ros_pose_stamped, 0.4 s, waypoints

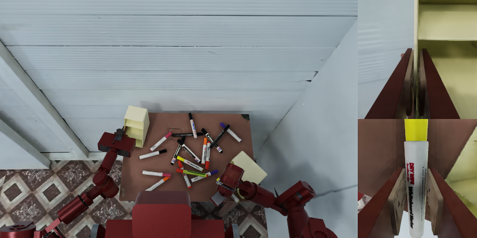R 270 -252 31, 21 -21 -95, 61 -73 30, 15. L 538 202 89, 91 -22 -35, -23 -97 0, 2. Camera -1 -21 1282, 44 -1 -90, 0 -100 1
right_pose: {position: {x: 0.2699, y: -0.2521, z: 0.0309}, orientation: {x: 0.929, y: 0.339, z: 0.061, w: 0.137}}
right_gripper: {position: 0.0149}
left_pose: {position: {x: 0.5383, y: 0.2024, z: 0.0888}, orientation: {x: 0.816, y: -0.096, z: 0.567, w: 0.067}}
left_gripper: {position: 0.0021}

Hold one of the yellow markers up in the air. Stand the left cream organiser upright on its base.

right_pose: {position: {x: 0.2654, y: -0.2441, z: 0.0759}, orientation: {x: 0.934, y: 0.343, z: 0.090, w: 0.051}}
right_gripper: {position: 0.0000}
left_pose: {position: {x: 0.5394, y: 0.2020, z: 0.1237}, orientation: {x: 0.815, y: -0.095, z: 0.567, w: 0.068}}
left_gripper: {position: 0.0000}
